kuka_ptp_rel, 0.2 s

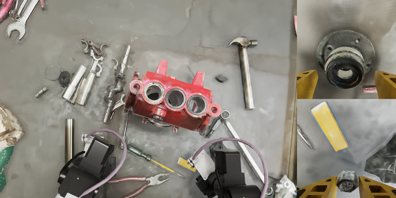R joints 0 70 41 -62 1 -37, 170 -230 69, -1 0 -100, 60 -80 0, 23. L joints -27 87 50 -53 1 -27, 211 123 48, -1 0 -100, 0 -100 0, 68. Camera 349 9 808, 9 -8 -99, -2 -100 7

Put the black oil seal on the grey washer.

R: GRIP(8.4)
L: PTP_REL {A1 0.25, A2 -0.61, A3 1.42, A4 -0.81, A5 0.36, A6 0.32}
L: GRIP(69.8)
